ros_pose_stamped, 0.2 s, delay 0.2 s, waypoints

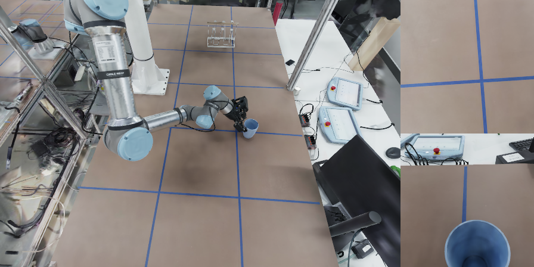R 634 -428 102, 66 -1 -75, -1 -100 0, 88. L 545 812 255, 12 8 -99, -7 -99 -9, 88. Camera 416 -1134 1018, -3 57 -82, 100 6 0
right_pose: {position: {x: 0.6337, y: -0.4277, z: 0.1018}, orientation: {x: 0.935, y: -0.004, z: 0.355, w: 0.002}}
right_gripper: {position: 0.0876}
left_pose: {position: {x: 0.5446, y: 0.8123, z: 0.2547}, orientation: {x: -0.997, y: 0.039, z: -0.058, w: 0.043}}
left_gripper: {position: 0.0876}

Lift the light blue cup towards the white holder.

right_pose: {position: {x: 0.6591, y: -0.4282, z: 0.0749}, orientation: {x: 0.934, y: -0.005, z: 0.356, w: 0.004}}
